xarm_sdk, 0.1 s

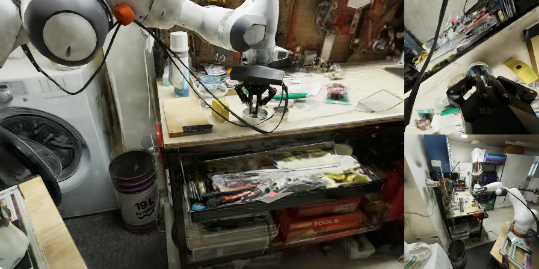R 765 -143 48, 8 1 -100, -44 90 -2, 17. Camera 154 -569 416, 56 63 -54, 75 -66 -1
arm.set_servo_cartesian([764.9, -142.7, 47.6, -178.8, 4.3, -153.7])
arm.set_gripper_position(159)

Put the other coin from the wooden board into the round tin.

arm.set_servo_cartesian([771.3, -144.5, 39.6, -177.0, 4.0, -153.1])
arm.set_gripper_position(0)
